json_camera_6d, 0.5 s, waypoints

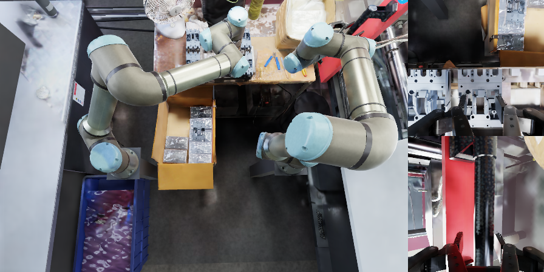R 601 -423 860, 86 -49 13, -51 -84 21, 48. L 125 -372 1110, -1 25 97, -100 2 -1, 45. Camera 1109, 0 -24 -97
{"right": {"position": [0.601, -0.423, 0.860], "rotation": [-0.006, 0.245, 0.970, -0.506, -0.837, 0.208], "gripper": 0.048}, "left": {"position": [0.125, -0.372, 1.110], "rotation": [0.025, 0.969, -0.245, -1.000, 0.022, -0.013], "gripper": 0.045}}

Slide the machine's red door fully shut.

{"right": {"position": [0.603, -0.395, 0.853], "rotation": [-0.006, 0.244, 0.970, -0.430, -0.876, 0.218], "gripper": 0.047}, "left": {"position": [0.127, -0.380, 1.080], "rotation": [0.025, 0.970, -0.242, -1.000, 0.023, -0.008], "gripper": 0.045}}
